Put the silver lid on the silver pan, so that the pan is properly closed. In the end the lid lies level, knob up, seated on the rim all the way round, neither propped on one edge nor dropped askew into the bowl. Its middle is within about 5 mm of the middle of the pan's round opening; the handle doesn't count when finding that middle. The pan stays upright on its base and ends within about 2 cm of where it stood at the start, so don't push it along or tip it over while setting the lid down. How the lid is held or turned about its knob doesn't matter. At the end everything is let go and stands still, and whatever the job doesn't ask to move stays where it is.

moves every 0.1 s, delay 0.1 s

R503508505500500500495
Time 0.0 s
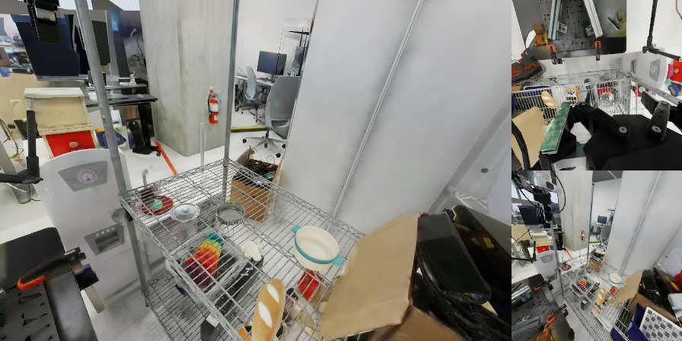C529 R426508337492600500431494572087e372439233

R507516510500500499495
R512528517500500499491
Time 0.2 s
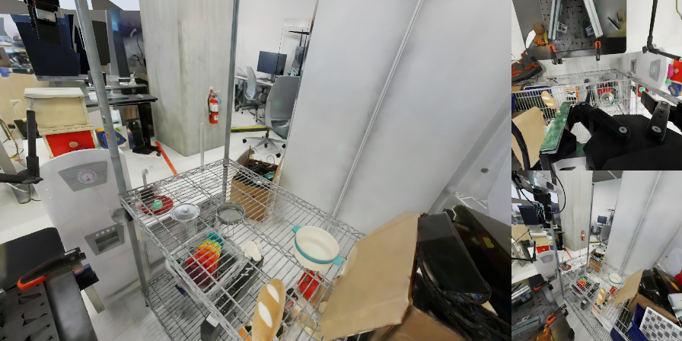C529 R426509337492600500431494572085e372439234

R516537522500499498495
R516537522
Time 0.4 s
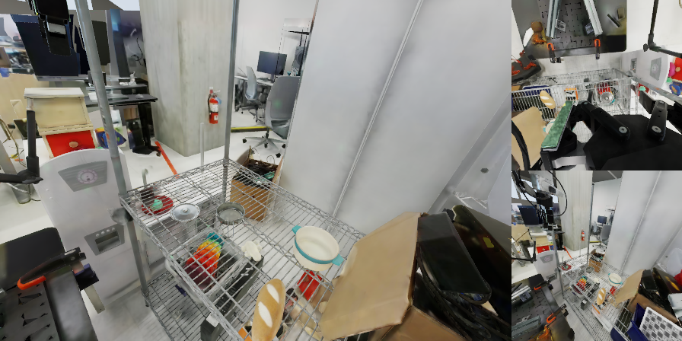C529 R427512340492600500431494572080e374438235

R517538522499499498495
R518538523499499497495
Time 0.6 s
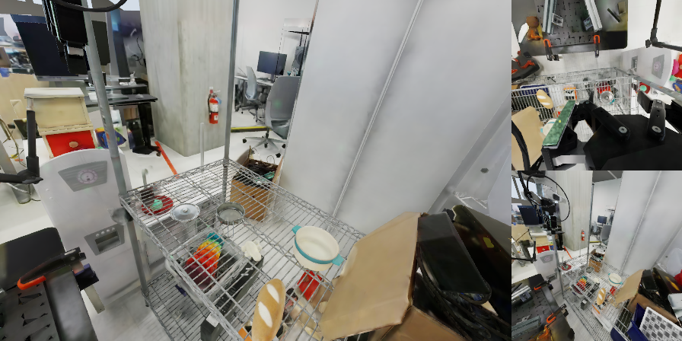C529 R429518343492600500431494572077e376438239

R519538523500499497500
R519540524500499497496
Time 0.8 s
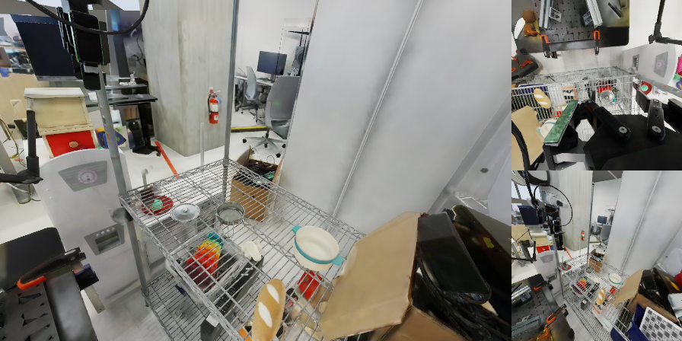C529 R431524346492600500430494572072e379438242

R519541524
R519540524
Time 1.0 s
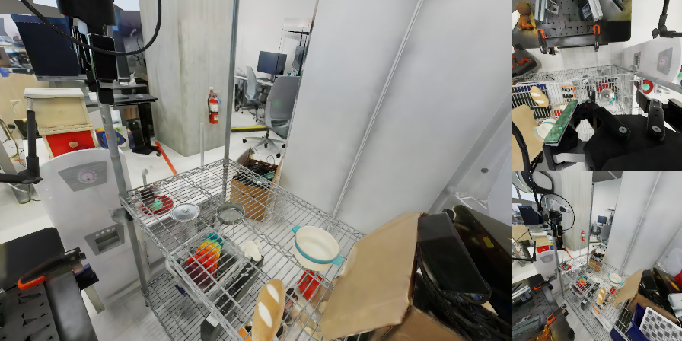C529 R434530349493600500430495571071e382439246

R519541524499500497495
R520540525499500497495
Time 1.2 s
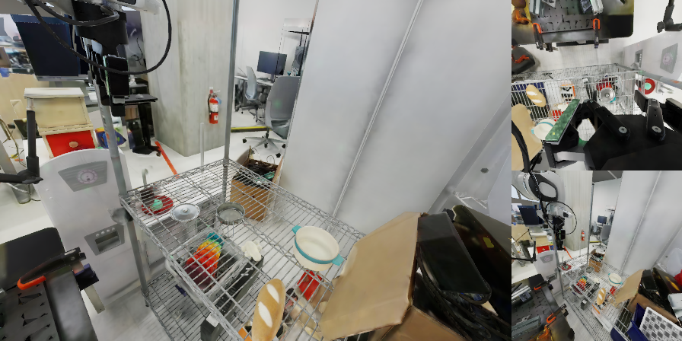C529 R436536352493600500430495571068e385439250

R520539526500500497495
R520539528500501497494
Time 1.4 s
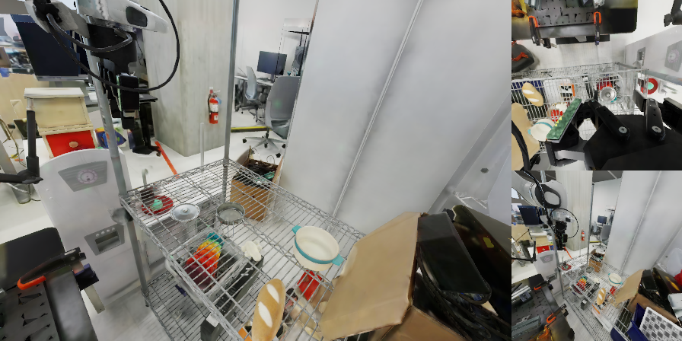C529 R438543355494600500429496570064e388440254

R521539528500501498495
R520539528
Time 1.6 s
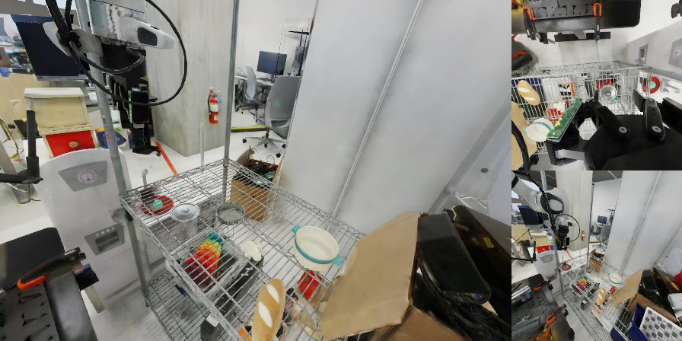C529 R440549358495600500429496570060e391442258

R520539529499501498495
R521540529499501497495
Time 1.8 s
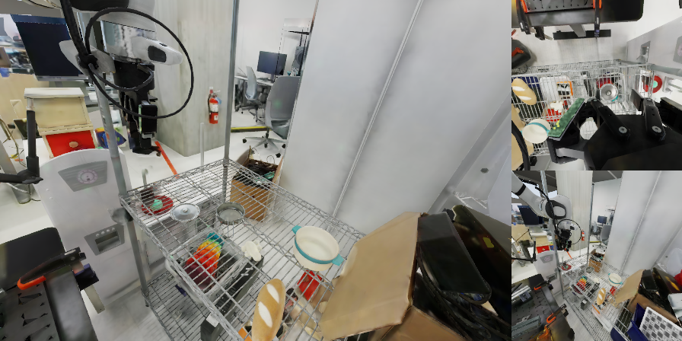C529 R442555361495600500429496570058e395443262

R521540529500501497500
R519541529500501497496
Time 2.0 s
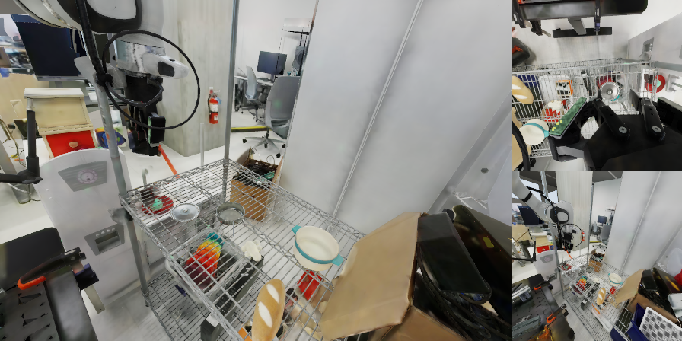C529 R445561364496600500429497570053e399446267

R519542528
R519541528
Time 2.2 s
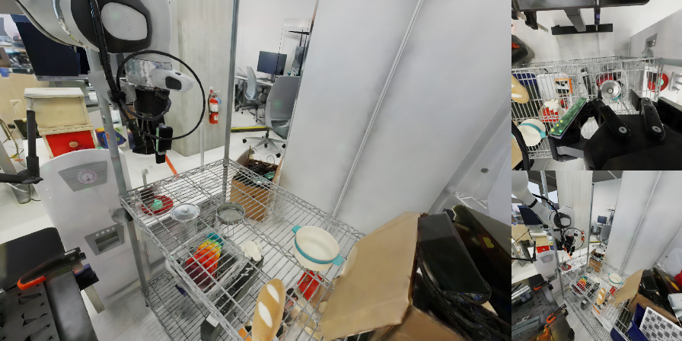C529 R447568367496600500428497570051e402449271

R519542528500501498494
R520543527500501497495
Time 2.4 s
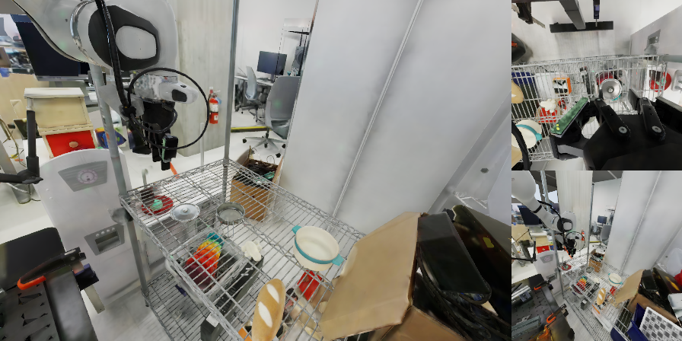C529 R449574370496600500428497570049e405452275

R520543527500501497500
R520544526500501497495
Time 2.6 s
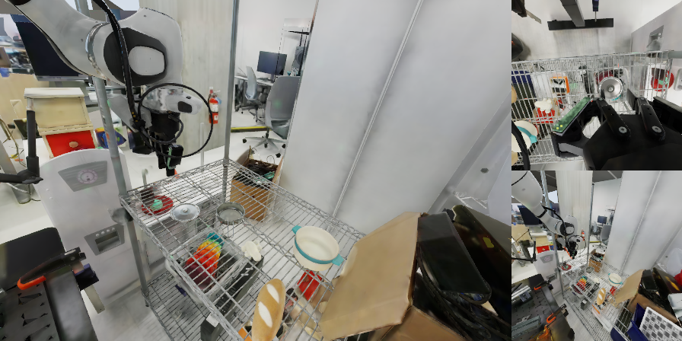C529 R450580373497600500428497569043e408456280

R519545525500501497495
R520545524500501497500
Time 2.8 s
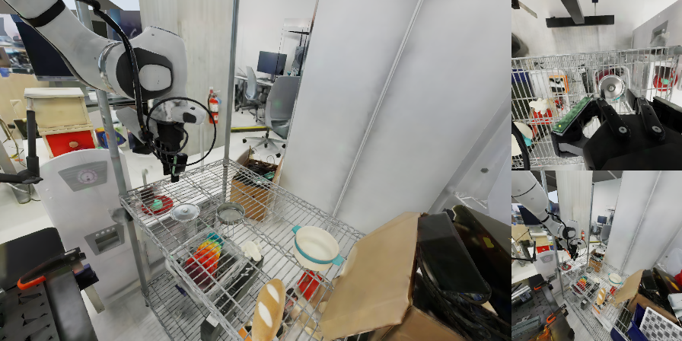C529 R452587376497600500428498569041e411460284

R519546523500501497500
R518545522500502497500
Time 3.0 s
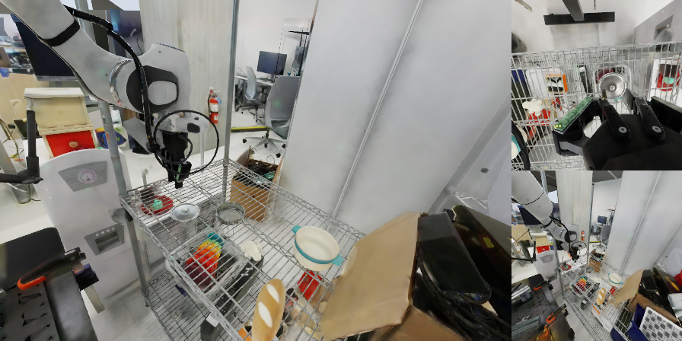C529 R454594378497600500428498569038e414464287

R517542521500502497500
R515532517500501497500
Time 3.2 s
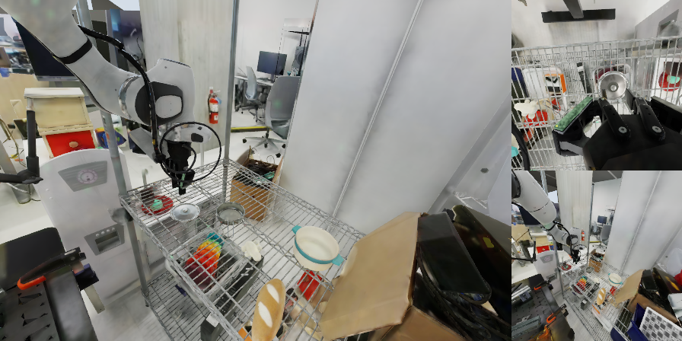C529 R455601380497600500428498569038e416469291

R513527515500501497500
R512522512500501497500
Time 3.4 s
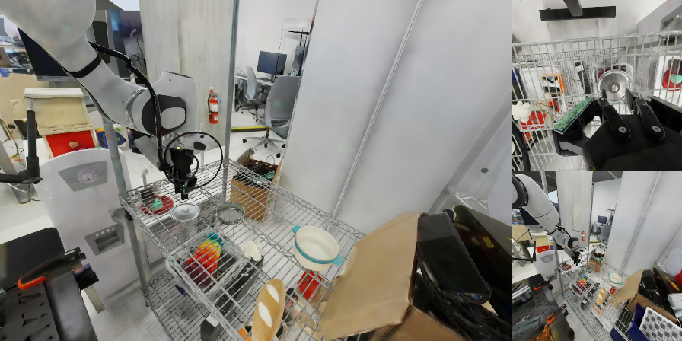C529 R456606382497600500428498569038e417473293

R511519511500501497500
R510517509500501497500
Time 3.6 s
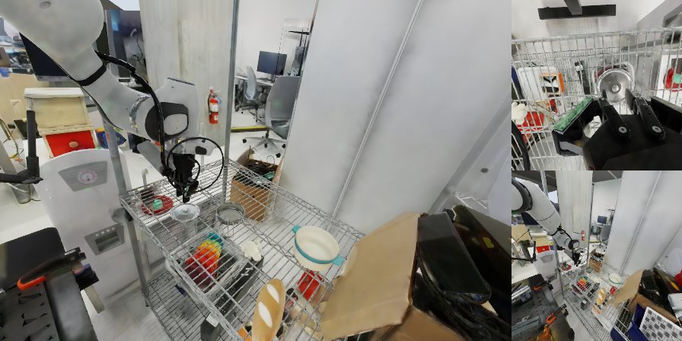C529 R457610383497600500428498569038e418476295

R510514509500501497500
R509510507500501497500
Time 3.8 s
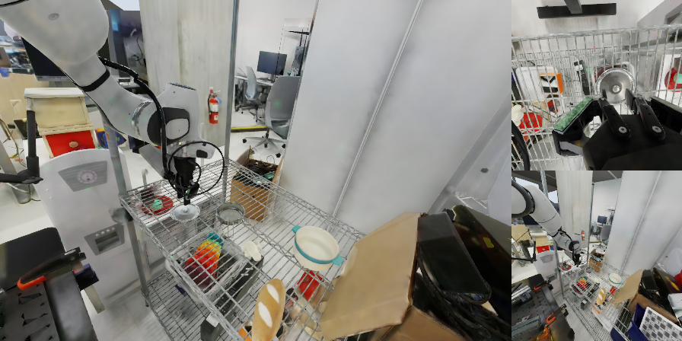C529 R457612383497600500428498569038e419477296

R509508507500501497500
R508508506500501496500
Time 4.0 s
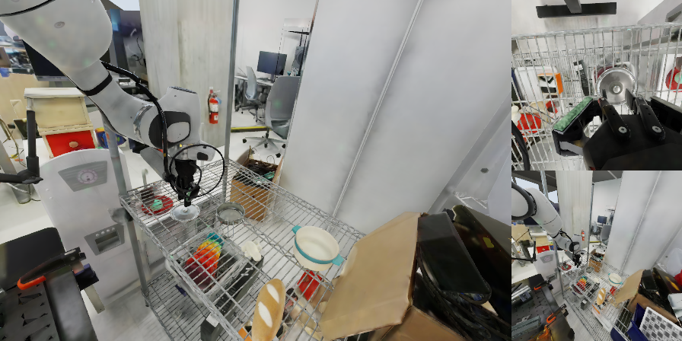C529 R457614384497600500428498569038e419479297

R508508505500501496500
R507509505500501497500
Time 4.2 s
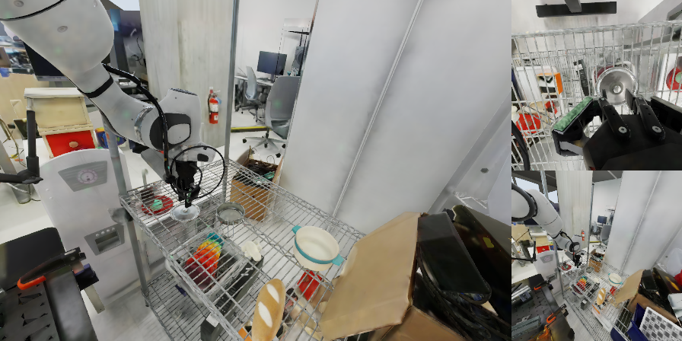C529 R457615384497600500428498569038e419480297

R507508505500501497500
R508505505500501497500
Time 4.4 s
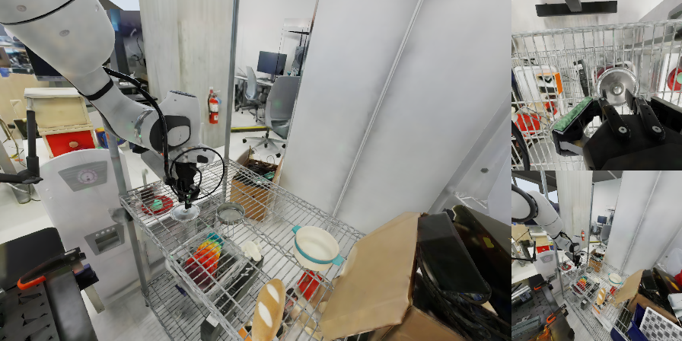C529 R457616384497600500428498569038e420480298

R508502504500501497500
R507500504500501497500
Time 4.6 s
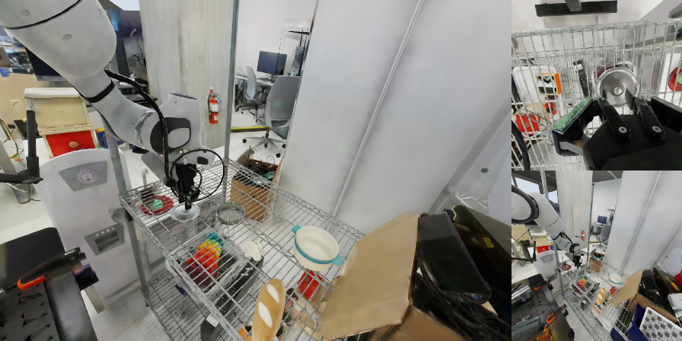C529 R457617384497600500428498569038e420481298

R507499504500501497500
R507499504500501497500
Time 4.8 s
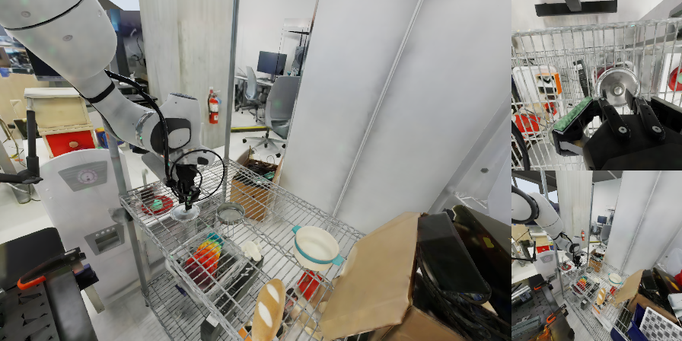C529 R458617384498600500428498569038e420481298

R506500503
R504501502
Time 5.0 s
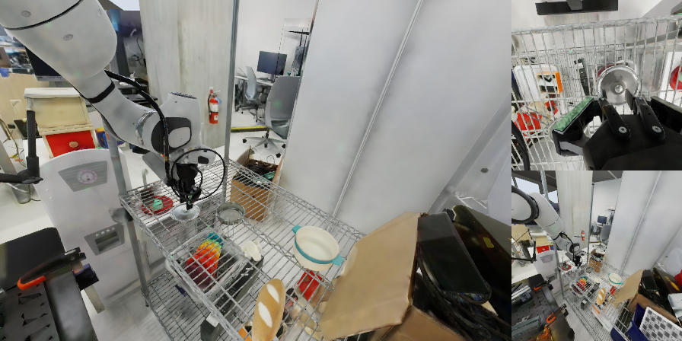C529 R459617385499600500428499570038e420481298

R502501501
hold
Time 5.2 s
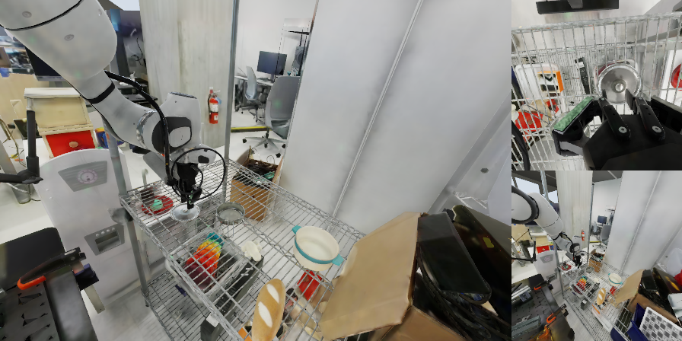C529 R459617385500600500428500570038e419482299

hold
hold
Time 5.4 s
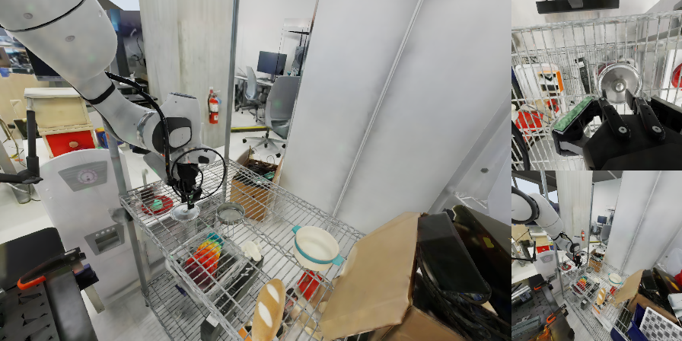C529 R459617385500600500429500570038e419482299

hold
R496504502
R492508505
R490513507
R491515507
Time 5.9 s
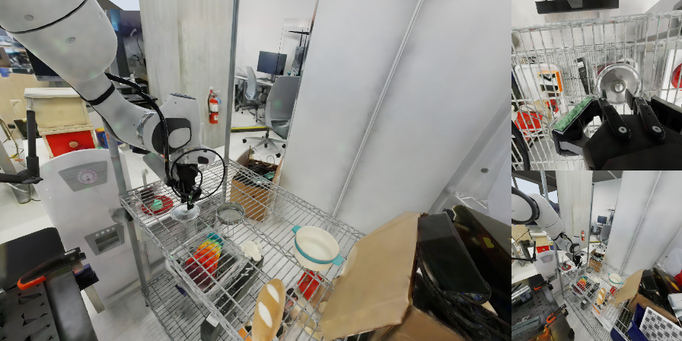C529 R458618386500600500429500570038e419483299

R493515506
R497511504
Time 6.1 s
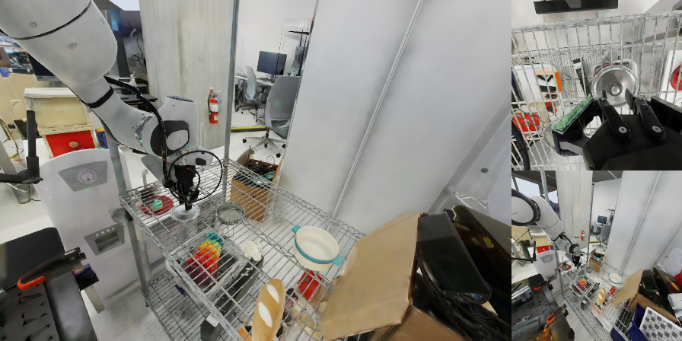C529 R457621387500600500429500570038e419484300

R499510503
R500508502
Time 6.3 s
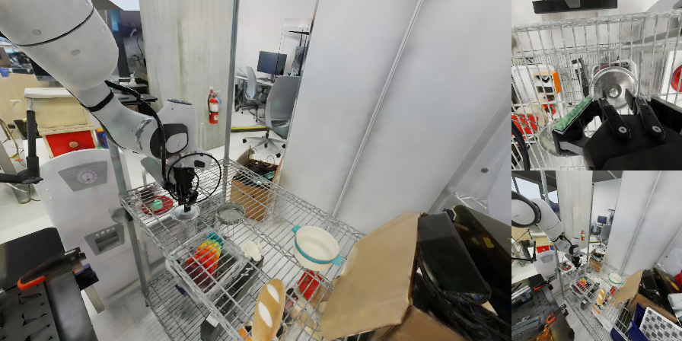C529 R456622387500600500429500570038e419485301

R500509502
R500507502
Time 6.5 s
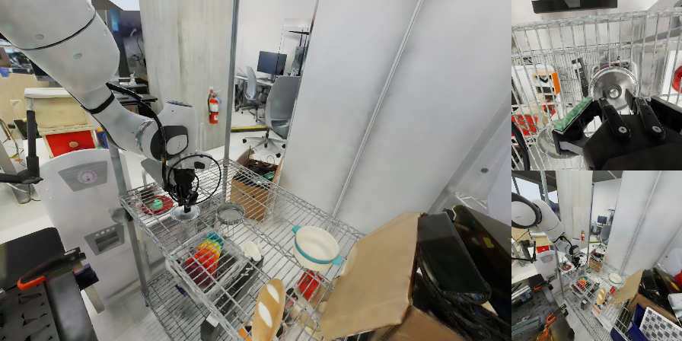C529 R456624387500600500429500570038e419486302

R500507502
R500507501
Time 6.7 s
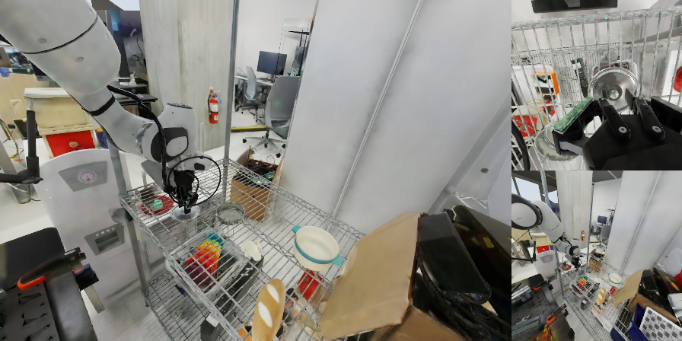C529 R456625387500600500429500570038e419487302

R500505501
R500503501
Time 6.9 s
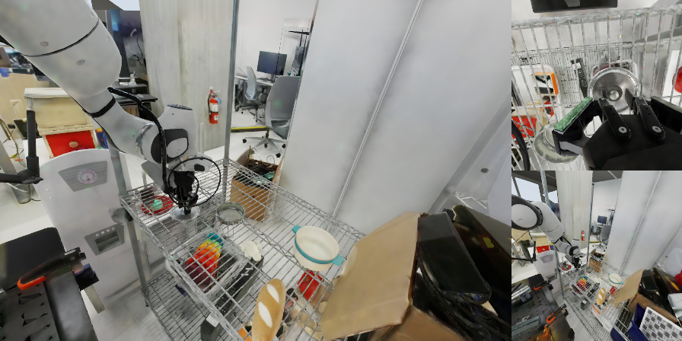C529 R456626388500600500429500570038e419488302

hold
hold
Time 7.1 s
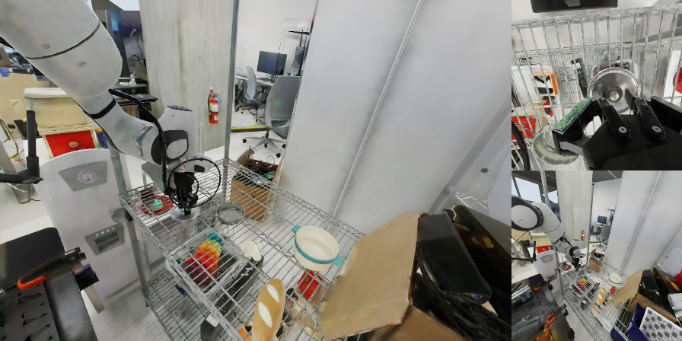C529 R456626388500600500429500570038e419488302

hold
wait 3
R500500499500500500461
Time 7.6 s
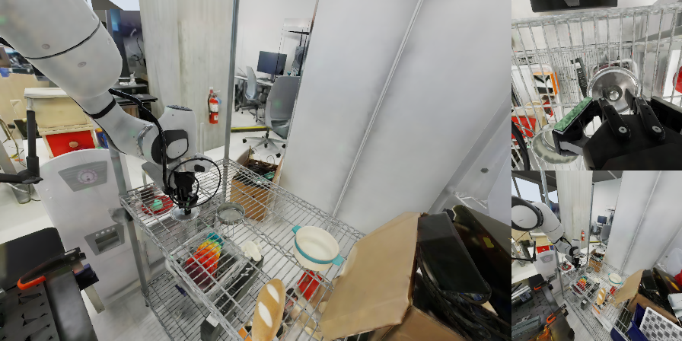C529 R456626388500600500429500570038e419488303

R500500499500500500461
R500500499500500500463
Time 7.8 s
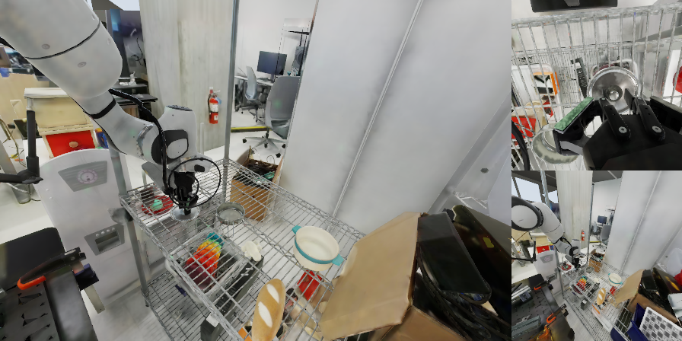C529 R456626388500600500429500570032e419488303

R500500500500500500473
R499501499500500500482
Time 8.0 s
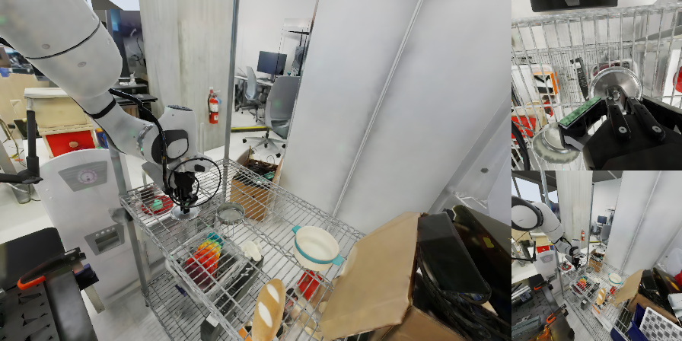C529 R456626388500600500429500570017e419488303

R499501499499500500483
R499501499500500500483
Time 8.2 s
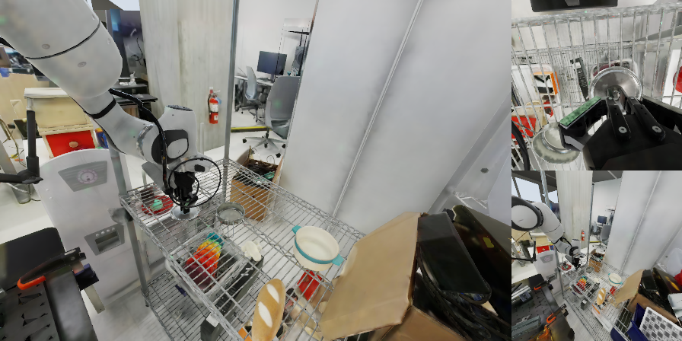C529 R456626388500600500429500570017e419488303

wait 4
R499494499
R500488499
R500476499
R500464499
R502447499
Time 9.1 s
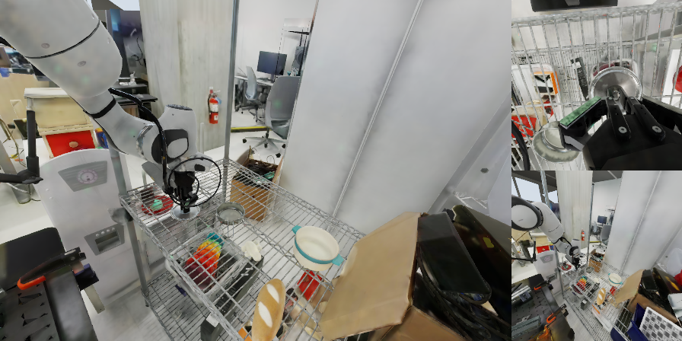C529 R456625389501600501429500570017e419488302

R503435496
R509426494
